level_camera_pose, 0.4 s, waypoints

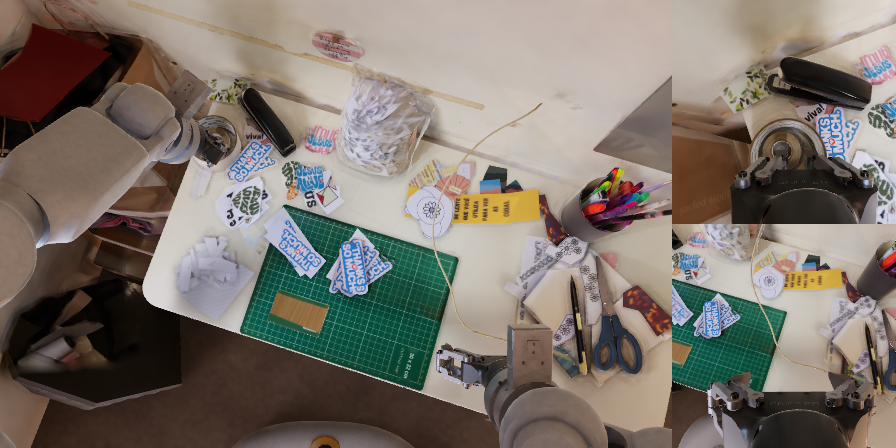R 193 931 49, 0 94 35, 100 0 -1, 94. L -193 1090 385, 20 95 24, 77 0 -63, 19. Camera 1103, 0 97 23, 100 0 0
R548733262500594535600500499094 L452772346520595524577500437019

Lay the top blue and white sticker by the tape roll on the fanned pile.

R548733262501594534600500499094 L451762346518596523577500437018
